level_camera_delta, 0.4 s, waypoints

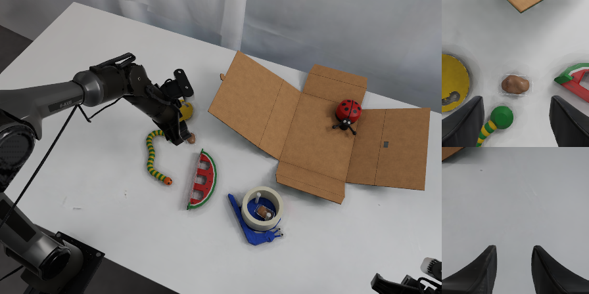R 332 586 58, 34 78 53, 85 -1 -53, 28. L -96 648 429, 36 92 15, 39 0 -92, 56. Camera 732, 0 87 49, 100 0 0

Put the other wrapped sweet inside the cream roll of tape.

R501496502502500500499 L508528505500505500501
